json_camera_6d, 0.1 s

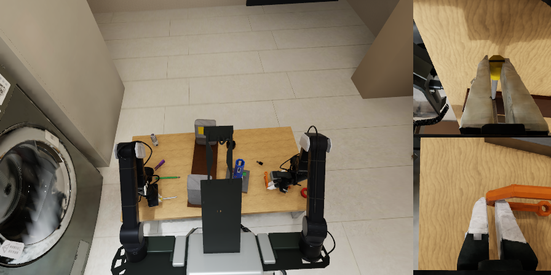R 315 245 1164, -69 43 58, -5 -83 56, 8. L -241 310 1168, 22 51 83, -14 -83 54, 13. Camera 1439, -3 -56 -83
{"right": {"position": [0.315, 0.245, 1.164], "rotation": [-0.723, -0.360, -0.590, -0.048, -0.826, 0.562], "gripper": 0.008}, "left": {"position": [-0.241, 0.310, 1.168], "rotation": [-0.966, 0.238, 0.104, -0.145, -0.826, 0.545], "gripper": 0.013}}

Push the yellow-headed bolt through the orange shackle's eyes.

{"right": {"position": [0.315, 0.245, 1.165], "rotation": [-0.723, -0.360, -0.590, -0.048, -0.826, 0.562], "gripper": 0.000}, "left": {"position": [-0.241, 0.312, 1.167], "rotation": [-0.966, 0.239, 0.103, -0.145, -0.822, 0.551], "gripper": 0.000}}
